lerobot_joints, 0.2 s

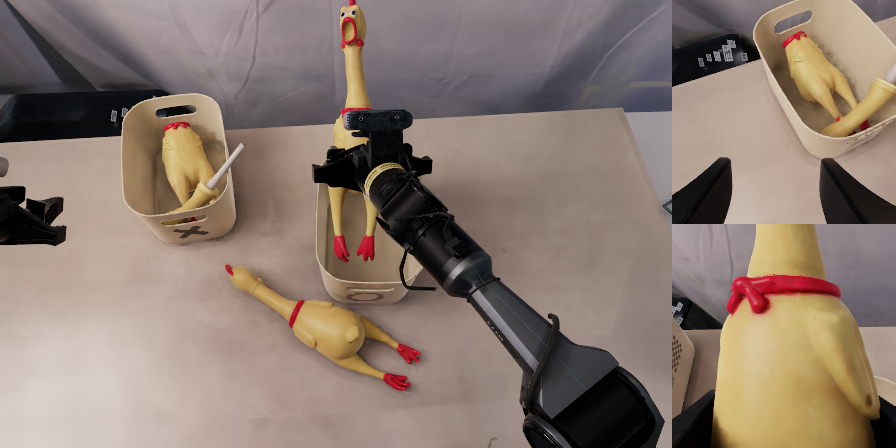R joints 30 109 -93 -27 31 46, 498 -64 266, 78 17 -60, 11 -98 -14, 69. L joints 21 96 -86 -32 55 55, 426 374 302, 69 -17 -71, -32 -94 -9, 48. Camera 71 -3 905, 44 -3 -90, -6 -100 0
{"right_j1.pos": 29.9, "right_j2.pos": 108.7, "right_j3.pos": -93.3, "right_j4.pos": -27.1, "right_j5.pos": 31.3, "right_j6.pos": 45.7, "right_grip.pos": 69, "left_j1.pos": 20.6, "left_j2.pos": 95.7, "left_j3.pos": -86.1, "left_j4.pos": -32.1, "left_j5.pos": 54.5, "left_j6.pos": 54.6, "left_grip.pos": 48}

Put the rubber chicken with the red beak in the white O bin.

{"right_j1.pos": 28.8, "right_j2.pos": 109.6, "right_j3.pos": -93.7, "right_j4.pos": -28.8, "right_j5.pos": 29.8, "right_j6.pos": 46.4, "right_grip.pos": 28, "left_j1.pos": 20.6, "left_j2.pos": 95.7, "left_j3.pos": -86.1, "left_j4.pos": -32.1, "left_j5.pos": 54.5, "left_j6.pos": 54.6, "left_grip.pos": 49}
